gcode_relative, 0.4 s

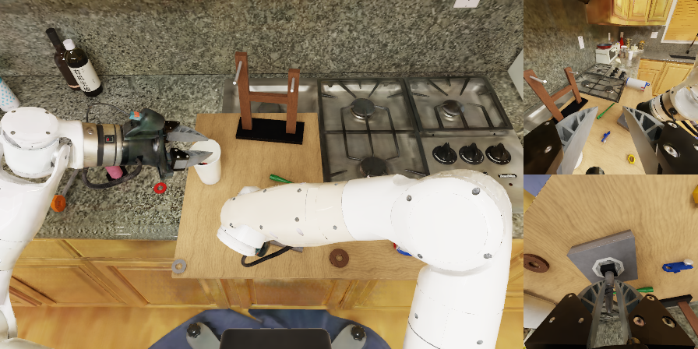R 414 -32 78, 43 -24 -87, 54 84 3, 15. L 452 141 307, 31 -85 -42, -94 -34 0, 38. Camera -3 -2 877, 57 4 -82, 3 -100 -3

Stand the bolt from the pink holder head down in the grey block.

T1 G91 G1 X-0.3 Y-1.0 Z-7.7 A0.0 B0.0 C0.0 S10.4
T2 G91 G1 X0.0 Y0.0 Z0.0 A0.0 B0.0 C0.0 S39.6
